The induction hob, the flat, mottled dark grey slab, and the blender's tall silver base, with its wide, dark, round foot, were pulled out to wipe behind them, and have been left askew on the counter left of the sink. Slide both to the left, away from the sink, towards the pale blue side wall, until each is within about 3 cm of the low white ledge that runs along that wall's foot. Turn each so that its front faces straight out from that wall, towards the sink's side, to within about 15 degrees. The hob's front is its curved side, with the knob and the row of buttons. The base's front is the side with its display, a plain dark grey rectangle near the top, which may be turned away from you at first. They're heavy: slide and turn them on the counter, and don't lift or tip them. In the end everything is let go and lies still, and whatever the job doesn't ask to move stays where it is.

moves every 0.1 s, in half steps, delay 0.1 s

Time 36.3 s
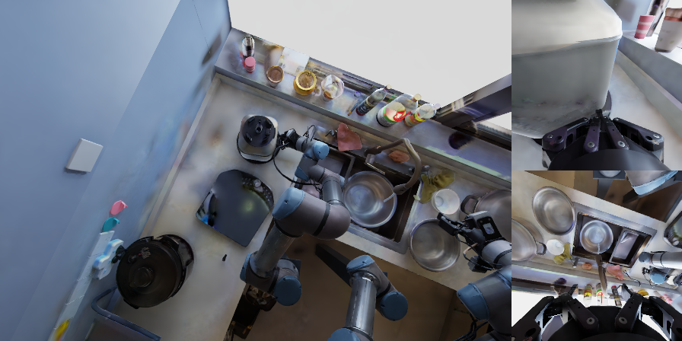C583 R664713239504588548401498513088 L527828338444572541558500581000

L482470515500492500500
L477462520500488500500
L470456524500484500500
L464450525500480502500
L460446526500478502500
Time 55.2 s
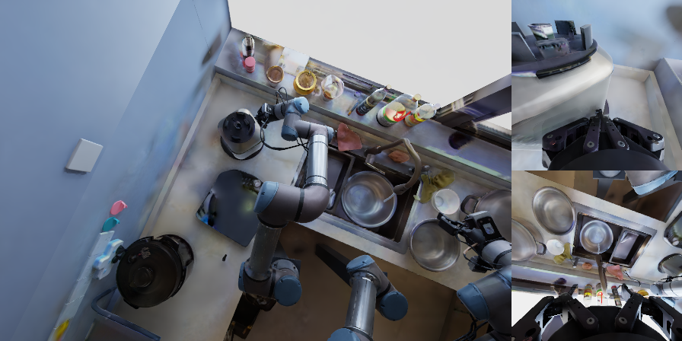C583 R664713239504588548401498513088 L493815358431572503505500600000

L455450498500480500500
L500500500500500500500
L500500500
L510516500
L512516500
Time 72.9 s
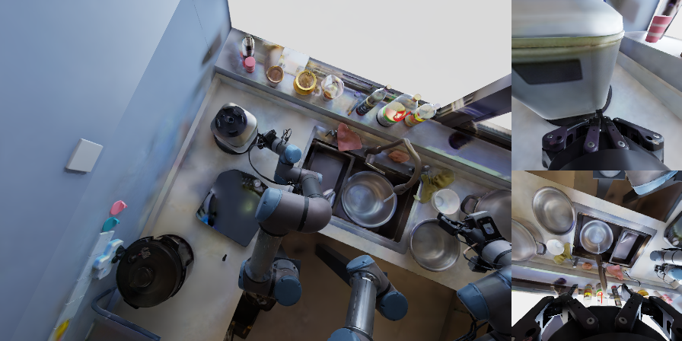C583 R664713239504588548401498513088 L501828340450572548569500573000

L488480512
L489474516500496500500
L487470519
L484466521500494502500
L480464522502492502500
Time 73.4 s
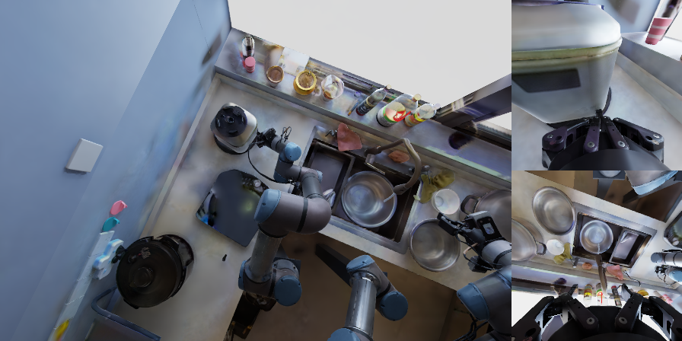C583 R664713239504588548401498513088 L500826341450573547568500573000

L478464522502492502500
L478462522502490502500
L476462523500490500500
L500500500500500500500
L500500500
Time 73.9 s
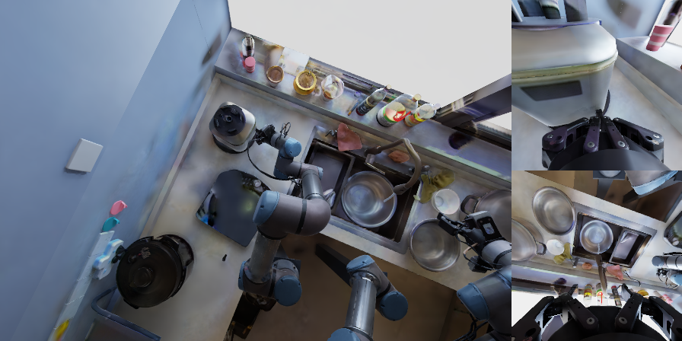C583 R664713239504588548401498513088 L499822344448572545566500575000

L506512491
L506512491
L504512491
L505510495
L501508496
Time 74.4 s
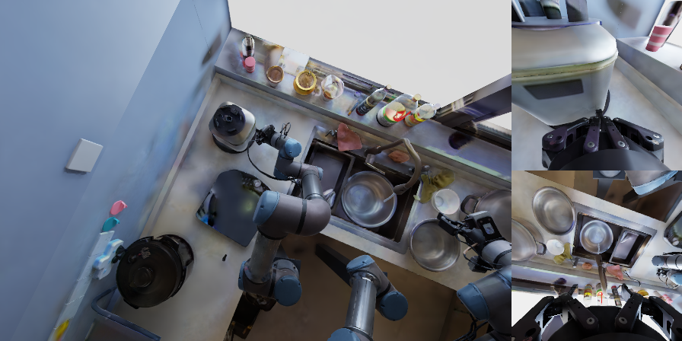C583 R664713239504588548401498513088 L499822344448572546566500575000

L502506498
L502506498
L502504498
hold
hold
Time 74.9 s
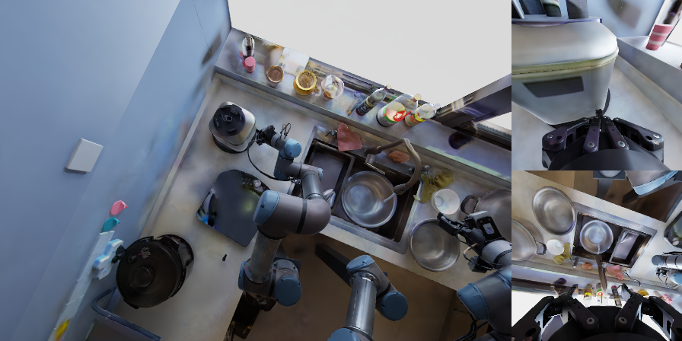C583 R664713239504588548401498513088 L499823343448572546567500575000

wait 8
L494496501
L490492502500498502500
L489486504
L487480508500496500500
L486474511502494500500
L486472515502494500500
L485470517502494500500
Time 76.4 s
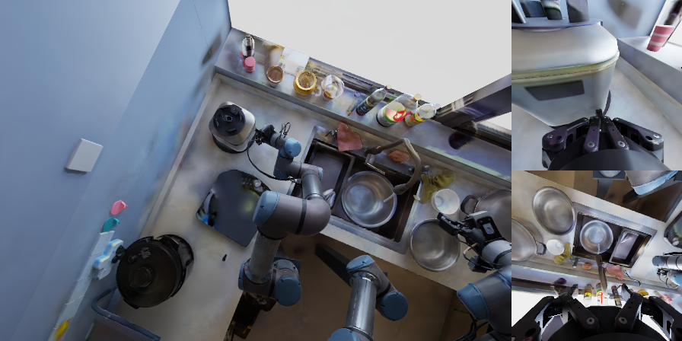C583 R664713239504588548401498513088 L498822344448572545566501575000

L481466520502492500500
L479464520502492502500
L477464520502492502500
L477462520502492502500
L475462521502492502500
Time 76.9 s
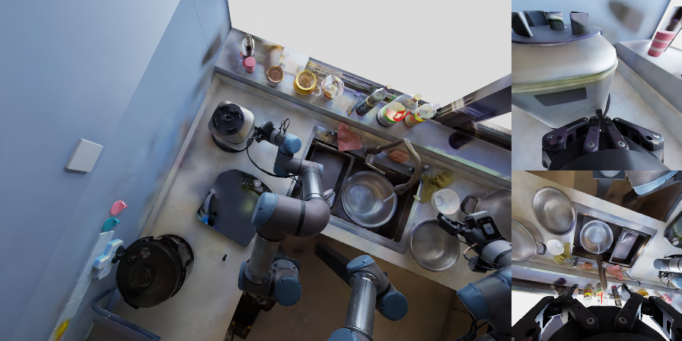C583 R664713239504588548401498513088 L497818346447572544564500577000

L475462521500492500500
L475462521500492500500
L475462519500492500500
L475462519502492500500
L475464519502492502500
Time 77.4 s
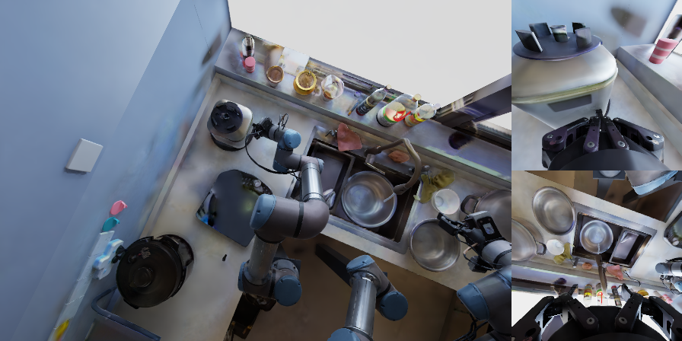C583 R664713239504588548401498513088 L494814349445572542561500579000

L477466518502492502500
L477468516502492502500
L478468514502492502500
L483472509
L491474506
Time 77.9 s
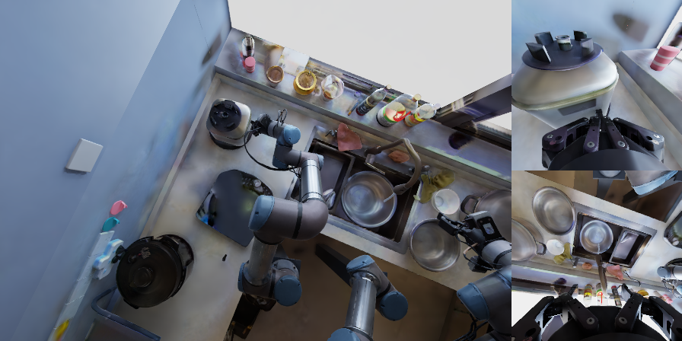C583 R664713239504588548401498513088 L492810352444572540558500581000

L492480503
L494484503
L494486501
L494488501
L494490501
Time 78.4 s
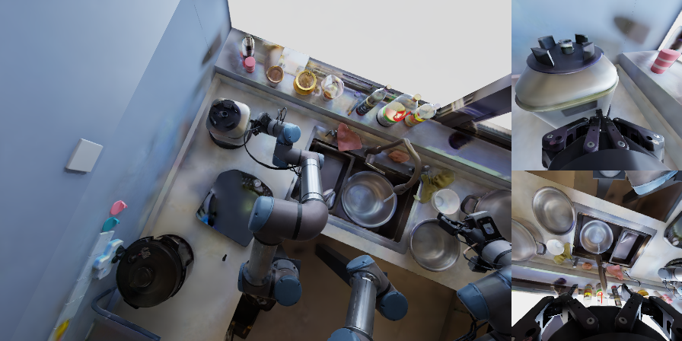C583 R664713239504588548401498513088 L492808352443572539557500582000

L494490501
L496492501
L496492501
L496492501
L496492501
L494492501
L494492501
L494492501
L494494501
L494494501
L500502500
L508510499
L502526479500480500500
L497544460500462500500
L493560440498444500500
L487564429500432500500
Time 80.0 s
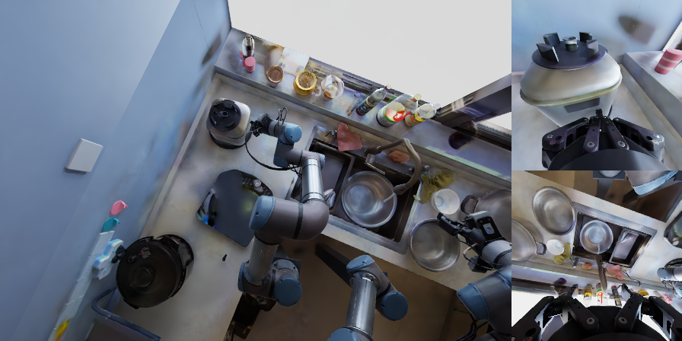C583 R664713239504588548401498513088 L492810350441572536551500586000

L484566424500426500500
L483568420500424502500
L483568420500422502500
L483568418500422502500
L483562438500440502500
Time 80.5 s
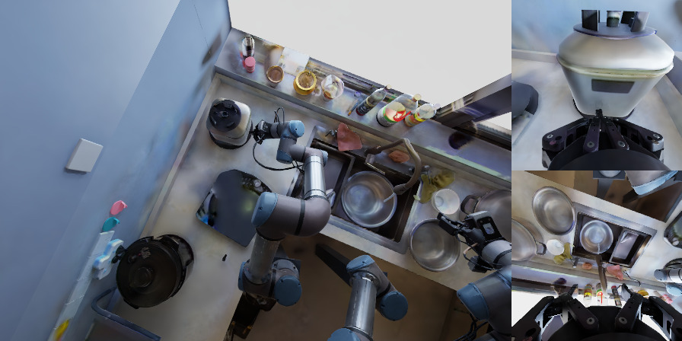C583 R664713239504588548401498513088 L490820339432572511516500599000

L484558458500458502500
L485542476500476502500
L488530490500488500500
L491514494500494500500
L491502498
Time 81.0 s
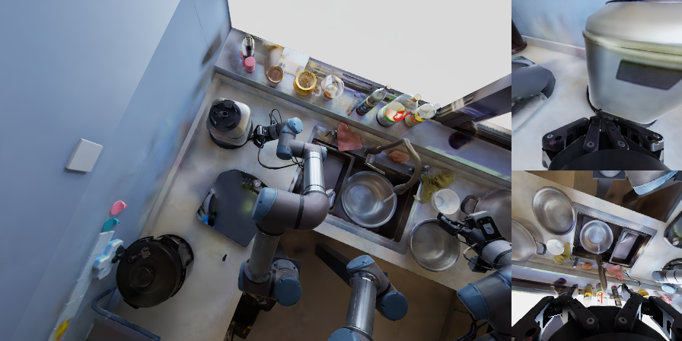C583 R664713239504588548401498513088 L488828333431572497495500600000

L489490496
L485484497
L483478497500502500500
L481472497
L479470496500506500500
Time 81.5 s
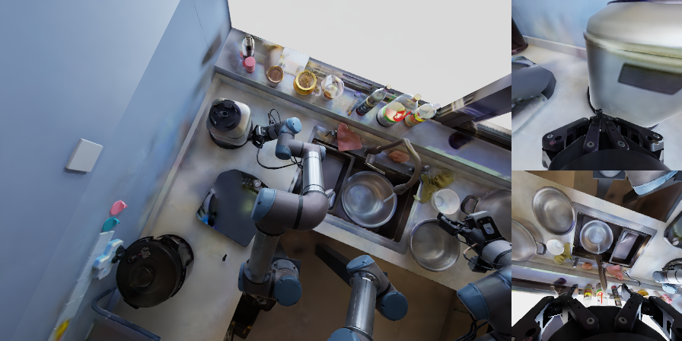C583 R664713239504588548401498513088 L487827332431572496494500600000

L475468496500506500500
L475466494500506500500
L469464496502506502500
L469462498502506502500
L469462498502508502500
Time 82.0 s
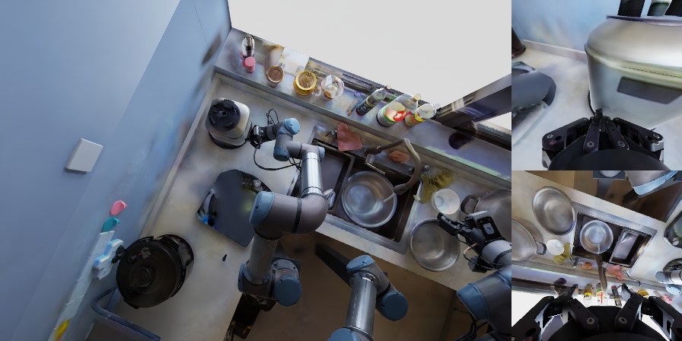C583 R664713239504588548401498513088 L484823331431572498497501600000

L467460498502508502500
L467460500502508502500
L500500500500500500500
hold
L502504502
